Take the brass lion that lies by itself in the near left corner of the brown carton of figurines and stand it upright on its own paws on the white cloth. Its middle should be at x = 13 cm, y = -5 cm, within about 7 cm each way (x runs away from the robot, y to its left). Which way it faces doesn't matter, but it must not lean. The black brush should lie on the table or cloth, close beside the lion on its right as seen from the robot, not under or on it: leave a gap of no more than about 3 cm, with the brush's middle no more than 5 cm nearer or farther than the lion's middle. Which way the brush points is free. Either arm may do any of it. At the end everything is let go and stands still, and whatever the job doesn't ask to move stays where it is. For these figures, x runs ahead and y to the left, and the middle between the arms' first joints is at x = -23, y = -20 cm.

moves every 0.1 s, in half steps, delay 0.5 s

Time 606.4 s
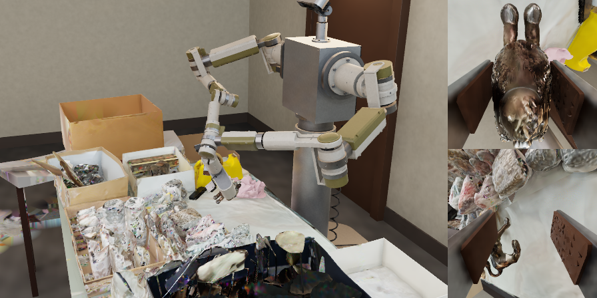C520 R483682686487580441501560580048 L505691662525575561452455575046

R491504531515552488500 L518538504481508489490
R491508531516552487500 L507542505491504495490
R489510530516554487500 L503532503
R491512529515554488500 L502520501
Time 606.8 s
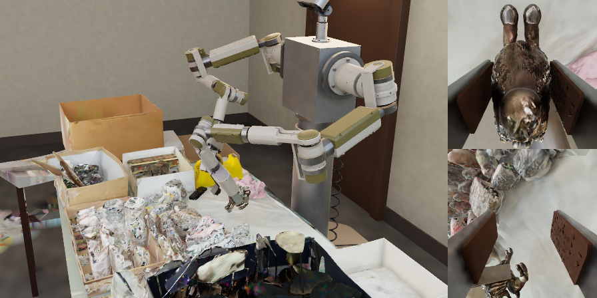C520 R481684693475588460540547578048 L512698661545582534455489588046

R491516529517552489500 L502508501
R493516530517552487500
R491516529516554487500
R491516529516554487500
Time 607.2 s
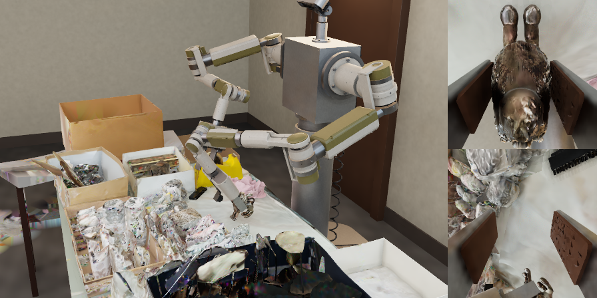C520 R479686701472594483574533559048 L514706662551582524457500590046

R491514529516554487500
R491514529516554487500
R491516529515552488500
R493518530516552487500
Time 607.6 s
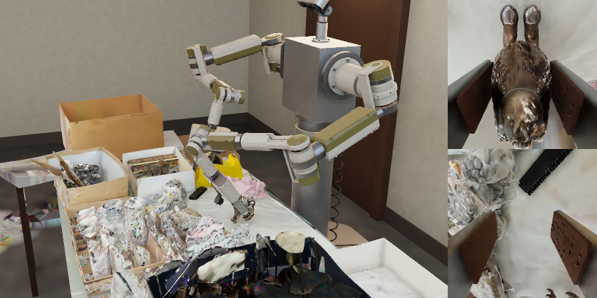C520 R477690708479598505595519527048 L515707662552582524457500590046

R493528525512540490500
R492536523509530493500
R493532514505516498500
R495526507
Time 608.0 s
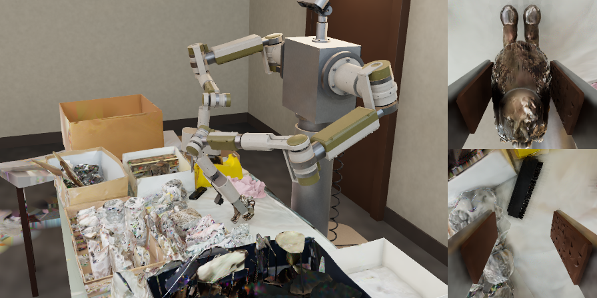C520 R475693715495597523599508487048 L515707662552582524457500590046

R499514504
R501504503
hold
hold
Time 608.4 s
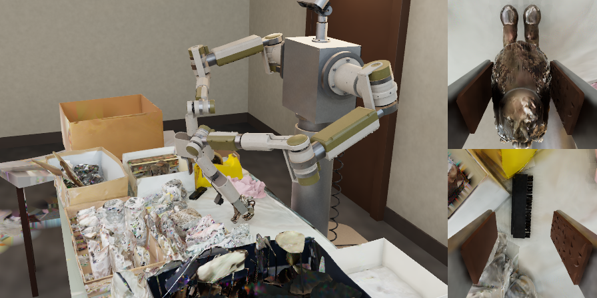C520 R473699719506595530593505465048 L515707662552582524457500590046

L500502500
L500504500
L500506500
L500504500
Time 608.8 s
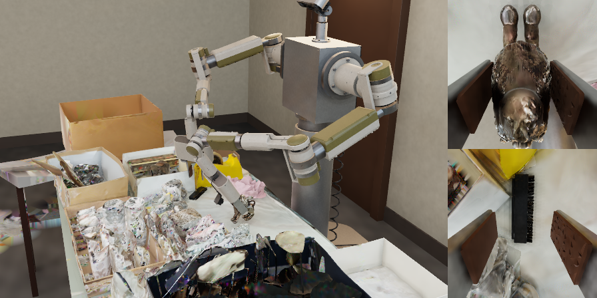C520 R473701719506595530593505465048 L515707661552582524457500590046

L500504500
L500506500
L500506500
hold
L500504500
L500504500
L500504500
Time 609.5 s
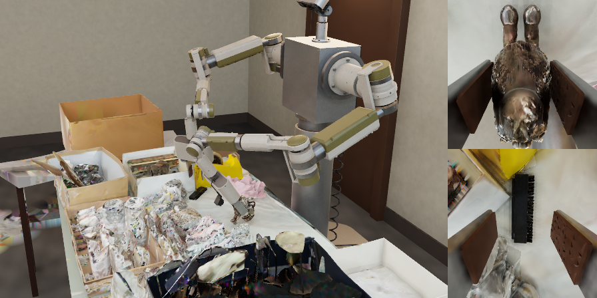C520 R473701719506595530593505465048 L515708661552582524457500590046

L500504500
L500506500
L500506500
L500504500
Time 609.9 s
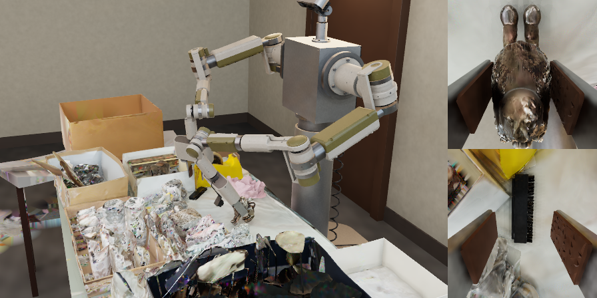C520 R473701719506595530593505465048 L515709661552582524457501590046

L500504500
L500504500
L500504500
L500506500
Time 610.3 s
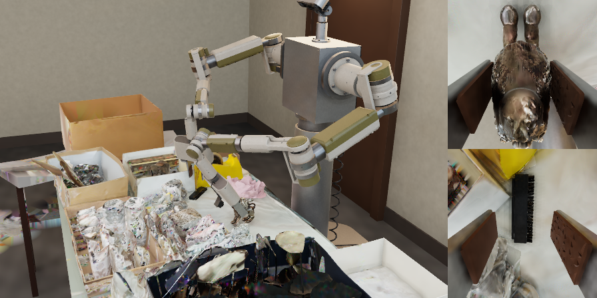C520 R473701719506595530593505465048 L515710661552582524457501590046

L500504500
L500504500
L500500500
L500500500
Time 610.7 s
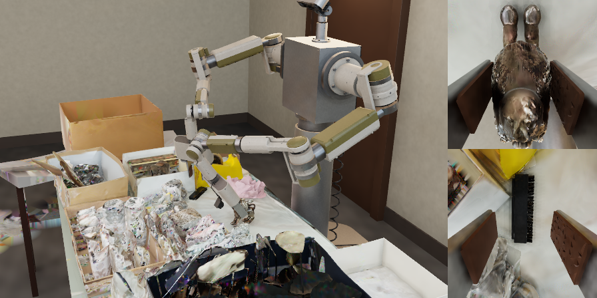C520 R473701719506595530593505465048 L515711661552582524457501590046

hold
hold
R497510501 L500500500500500500526
R497518501 L500500500500500500526
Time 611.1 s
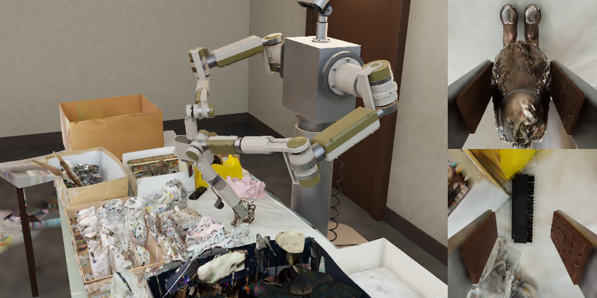C520 R473701719506595530593505465048 L515711661552582524457501590046

R496536500501500496500 L498500499500500500518
R493550502503498497500 L498496499
R495550502 L489482496
R497550501503498499500 L480470490
R499538502 L473458488
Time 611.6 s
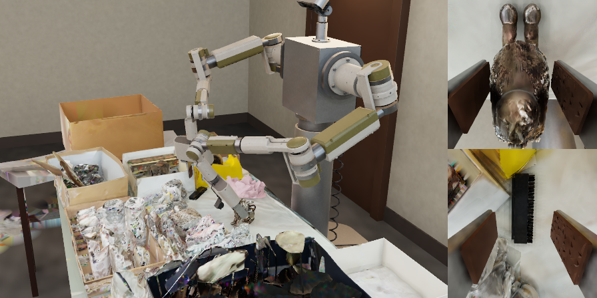C520 R473703720506595530593505464048 L515711662552582524457500590072

R500530500 L467448486
R502526501 L470446476500496500500
R502522501 L476448468500492500500
R502516501 L492450448499482502500
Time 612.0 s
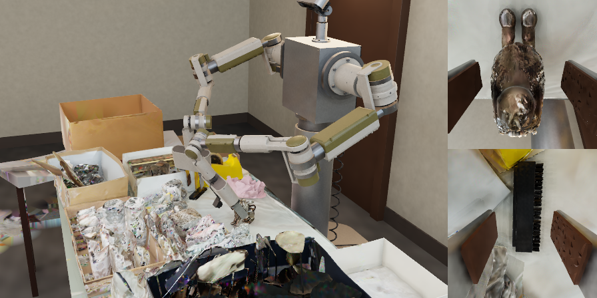C520 R471713720507594532594505466048 L512708661551582524457500590072

R503510499 L506452427499472502500
R500506500 L515456418500468500500
L517460419500468500500
L512470438500478500500
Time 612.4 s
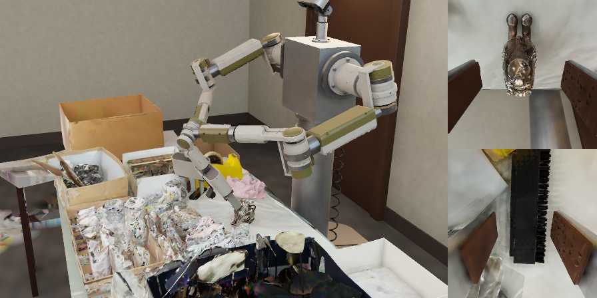C520 R471719720507594532594504466048 L506696655550582527453500588072

L507480458500486500500
L502492482500492500500
L501498496
hold
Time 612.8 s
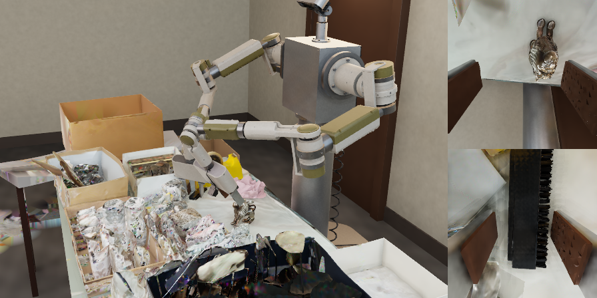C520 R471720720507594532594505466048 L509687639544582537435500576072

hold
hold
R503498497500500500488
R506498496500500500488
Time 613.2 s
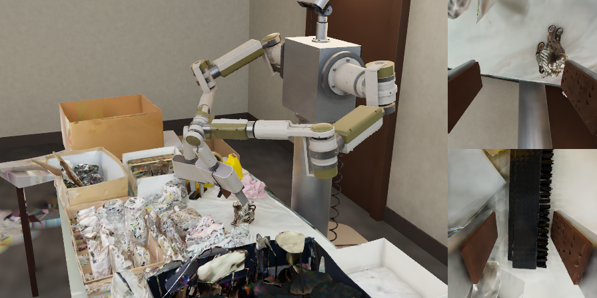C520 R471720720507594532594505466048 L510685636542582539431500573072

R504498500500500500460
R502500501500500500462
R500500500500500500466
R500500500500500500466
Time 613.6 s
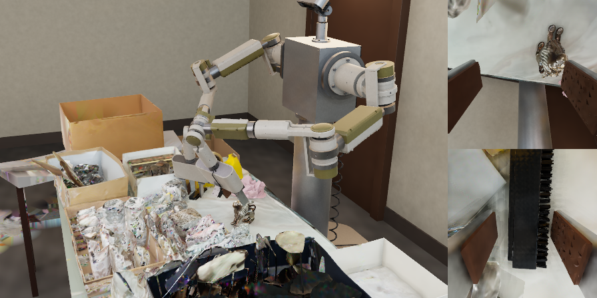C520 R471720720507594532594505466041 L510685636542582539431500573072

R500500500500500500466
R503498497
R506496496
R514484490500506500490
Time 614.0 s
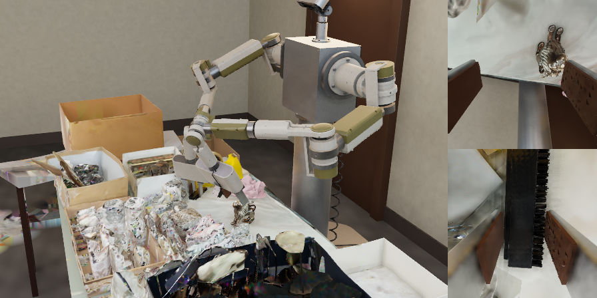C520 R471720720507594532594505466035 L510685636542582539431500573072

R523472485500510500490
R530458477500522500490
R534448472500534500490
R530458464500542500490
R528470459500550500490
R529476455498554499490
R527480455500556500490
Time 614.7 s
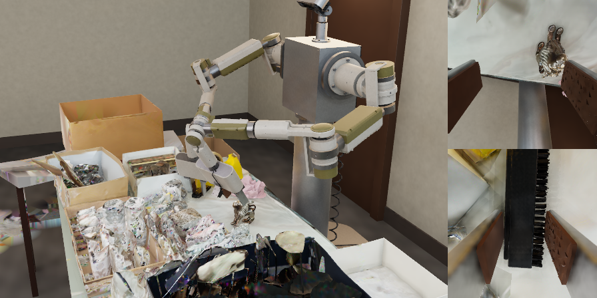C520 R477715717511594532590504456035 L510685636542582539431500573072

R532486454500556500490
R535490451500556500490
R542500445500556500490
R549510437500556500490
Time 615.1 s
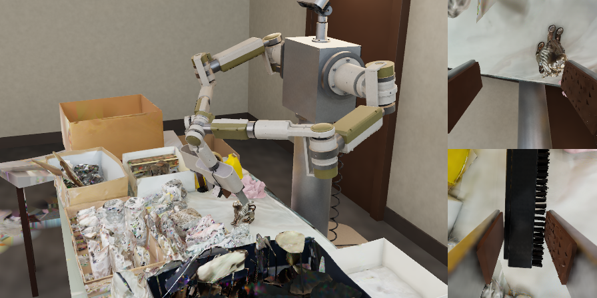C520 R485707707524594524563504423035 L510685636542582539431500573072

R555518437500554500490
R555522437500554500490
R545528448500540500490
R534534459500526500490
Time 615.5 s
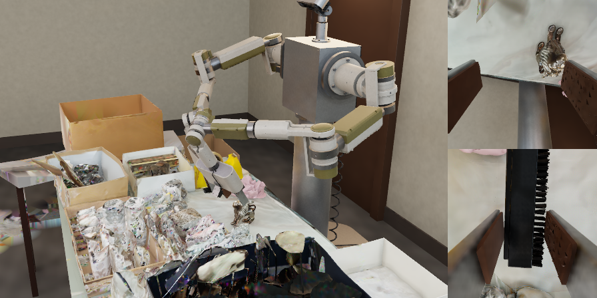C520 R491705697531594513528505404035 L510685636542582539431500573072

R522530476499512497490
R510524491
R503512497
hold
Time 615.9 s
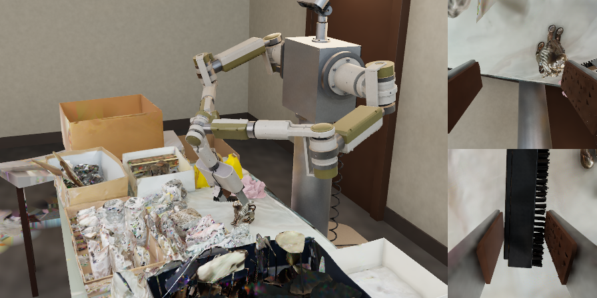C520 R502710684533594501490504401035 L510685636542582539431500573072

hold
hold
R500506500
R502510501
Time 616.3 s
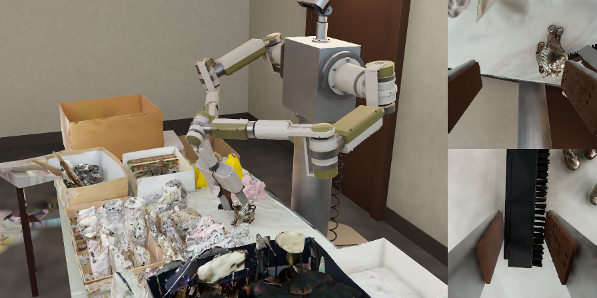C520 R504715680534594499484504401035 L510685636542582539431500573072

R506516500501500503490
R508522501
R508520501
R504514501
R502506501
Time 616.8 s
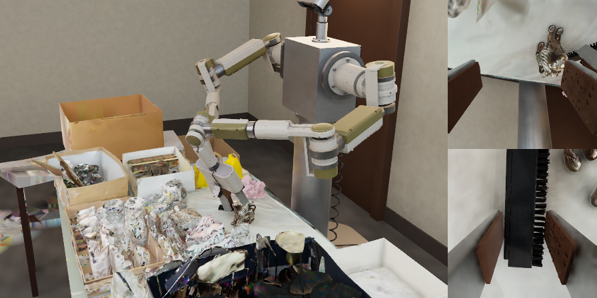C520 R505716680534594498484504401035 L510685636542582539431500573072

R502502501
hold
hold
R500500500500498500516
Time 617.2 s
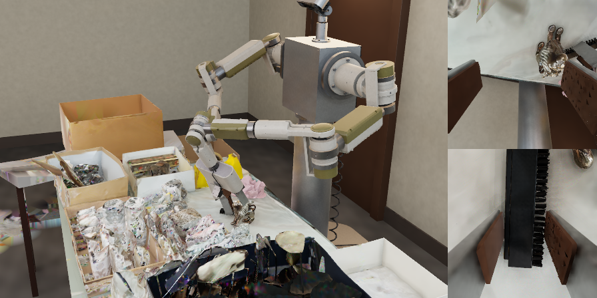C520 R506720681533594499484504401035 L510685636542582539431500573072

R500500500500498500516
R501500498500500500510
hold
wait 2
R500494500
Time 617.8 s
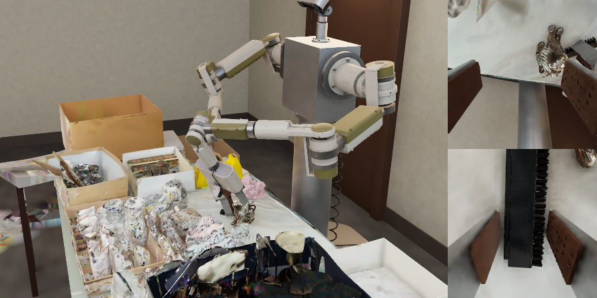C520 R506720680533594499485504401052 L510685636542582539431500573072

R500488500
R497468501
R497450503
R486432516
R480420527
R472416535
R469416538
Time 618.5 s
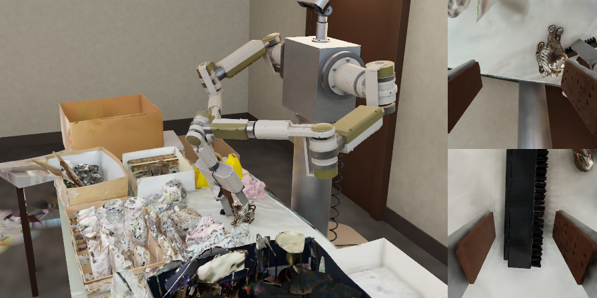C520 R507715681533594499485504401051 L510685636542582539431500573072

R474440529
R483462517
R490482509
R495496502
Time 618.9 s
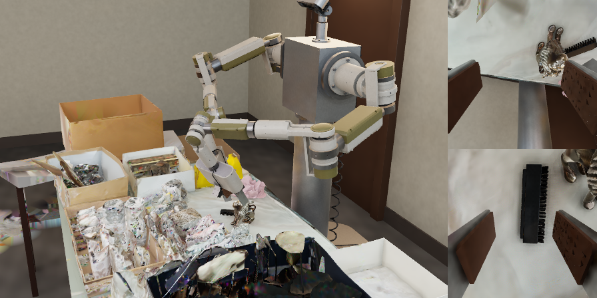C520 R504701686534594499485504401051 L510685636542582539431500573072

hold
hold
hold
hold
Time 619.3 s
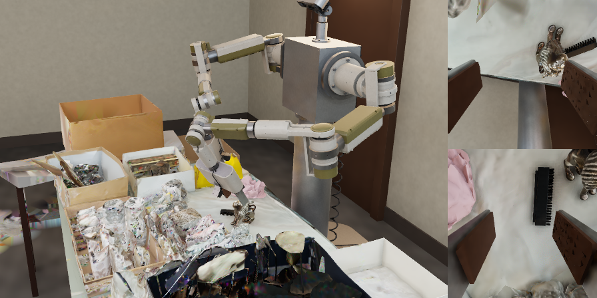C520 R500691690533594499485504401051 L510685636542582539431500573072

hold
hold
hold
hold
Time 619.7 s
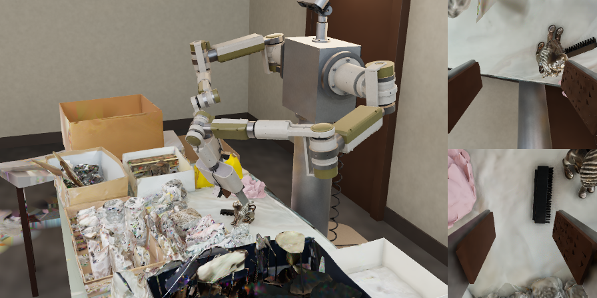C520 R500691690533594499485504401051 L510685636542582539431500573072

hold
hold
hold
hold
